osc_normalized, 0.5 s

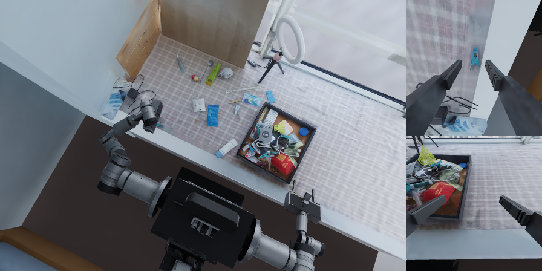R 316 -407 135, 78 -1 -62, -1 -100 0, 92. L 308 433 60, 0 0 -100, -99 -14 0, 40. Camera 99 51 1408, 18 9 -98, 43 -90 0

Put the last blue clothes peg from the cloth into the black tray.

[0.000, 0.000, 0.000, 0.000, 0.000, 0.000, -1.00, -0.010, 0.006, -0.124, 0.001, 0.003, 0.012, 0.12]
